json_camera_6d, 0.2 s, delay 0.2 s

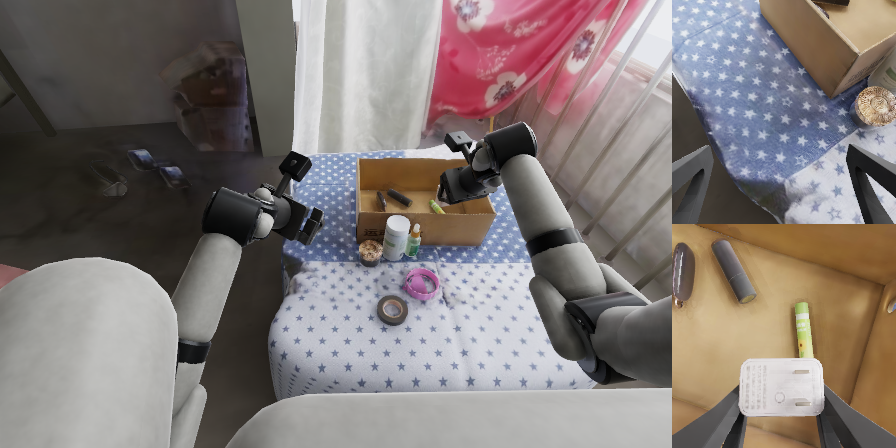R 258 -66 755, -17 24 96, 95 -20 22, 40. L -68 -17 665, 40 3 92, 83 41 -38, 89. Base. Camera 597, 1 -70 -71
{"right": {"position": [0.258, -0.066, 0.755], "rotation": [-0.248, -0.950, 0.189, 0.953, -0.204, 0.224], "gripper": 0.040}, "left": {"position": [-0.068, -0.017, 0.665], "rotation": [0.390, -0.911, -0.137, 0.830, 0.412, -0.376], "gripper": 0.089}, "base": [0.000, 0.000, 0.000]}

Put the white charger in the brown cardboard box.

{"right": {"position": [0.235, -0.070, 0.795], "rotation": [-0.185, -0.957, 0.223, 0.974, -0.149, 0.168], "gripper": 0.034}, "left": {"position": [-0.068, -0.017, 0.665], "rotation": [0.390, -0.911, -0.137, 0.830, 0.412, -0.376], "gripper": 0.089}, "base": [0.000, 0.000, 0.001]}
